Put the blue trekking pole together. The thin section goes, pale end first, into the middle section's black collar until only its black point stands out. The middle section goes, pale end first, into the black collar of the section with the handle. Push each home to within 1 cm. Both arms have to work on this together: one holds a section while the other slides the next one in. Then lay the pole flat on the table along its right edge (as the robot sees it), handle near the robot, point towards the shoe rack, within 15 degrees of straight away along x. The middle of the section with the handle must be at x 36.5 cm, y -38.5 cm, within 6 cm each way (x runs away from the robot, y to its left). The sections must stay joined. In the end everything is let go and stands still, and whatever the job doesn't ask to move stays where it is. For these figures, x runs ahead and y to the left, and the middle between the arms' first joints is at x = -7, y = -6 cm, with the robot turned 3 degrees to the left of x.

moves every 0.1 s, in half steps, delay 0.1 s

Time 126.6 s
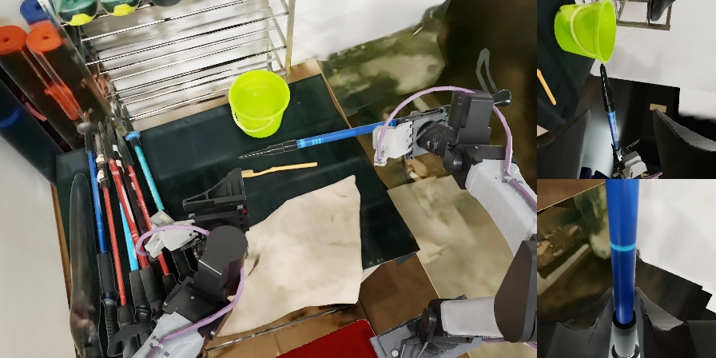C565 R576687372465563569488424563019 L484668325482521596496402521058

R559482516477572497490 L451522475487498497500
R562484515477576497490 L465538480487498500500
R559486513478578496490 L474542482489498501500
R555486510480578497490 L474542482488498503500
R546490506482578496490 L472542483489498504500
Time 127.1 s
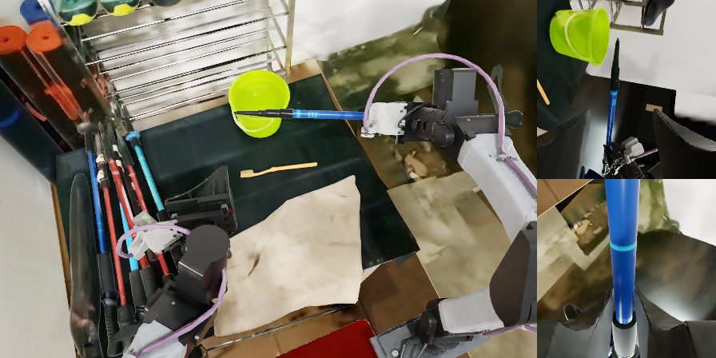C565 R577687372482577561505438579019 L481664324483522596493403521058

R540494504482580496490 L472540483490496503500
R530498501485580496490 L472538483490496503500
R524500499487582497490 L471538485490496503500
R517504495491582498490 L472536483490496503500
R509506495493584499490 L472538483490496503500
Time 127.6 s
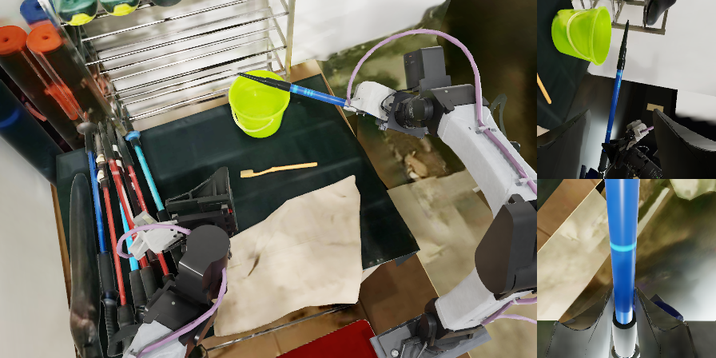C565 R574689370496588548531455584019 L481665324483523596494403522058

R502510494494584498490 L471536485490496503500
R498512493494582498490 L471536485490496503500
R495514493497582498490 L472536483490496503500
R494514495497582498490 L472536483490496503500
R492516497498582496490 L471536485490496503500
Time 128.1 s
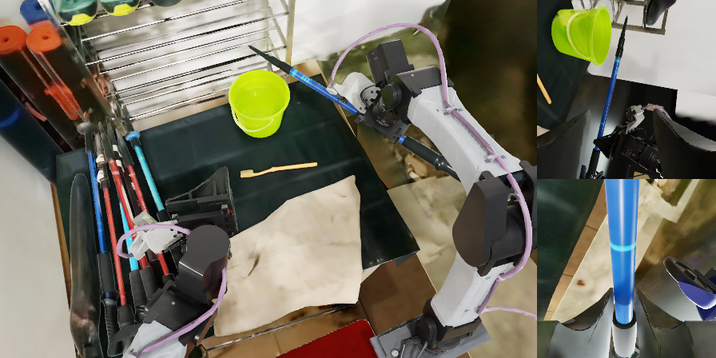C565 R565694366505594534559470575019 L481665324483523596493403522058

R490518497497580495490 L471536485490496503500
R485532496497576495490 L472536483490496503500
R480544497495572496490 L472536483490496503500
R490538500499560494490 L471536485490496503500
R488546499498550496490 L472536483490496503500
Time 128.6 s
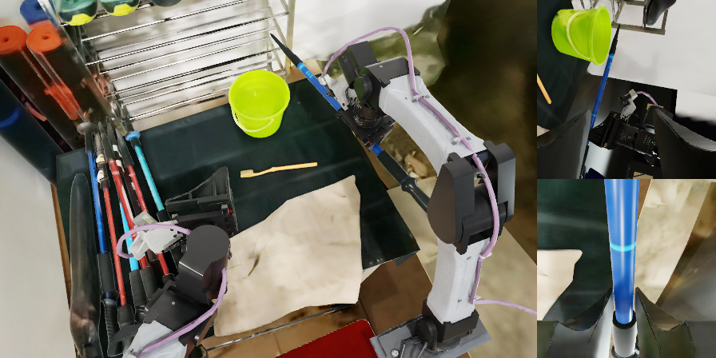C565 R555701363509597520582481555019 L481665324483523596493403522058

R489550501500542497490 L471536485490496503500
R486556502498538496490 L471536485490496503500
R498544503501532493490 L472536483490496503500
R507544501497528490490 L472536483490496503500
R513542503500526490490 L471536485490496503500
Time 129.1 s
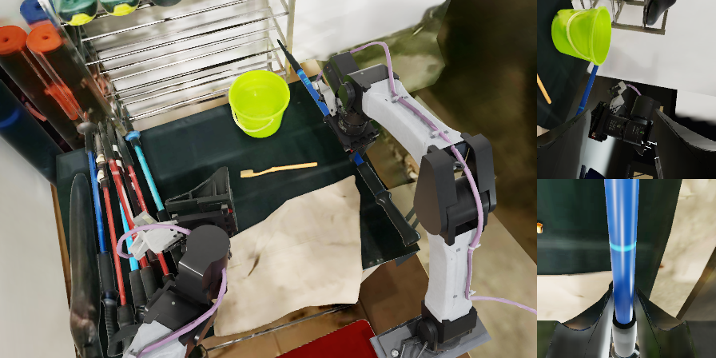C565 R548709361504599515589489544019 L481665324483523596493403522058

R517548501499524489490 L472536483490496503500
R518548496498522486490 L472536483490496503500
R522546492497522485490 L471536485490496503500
R526538493497520485490 L471536485490496503500
R529536495498520483490 L471536485490496503500
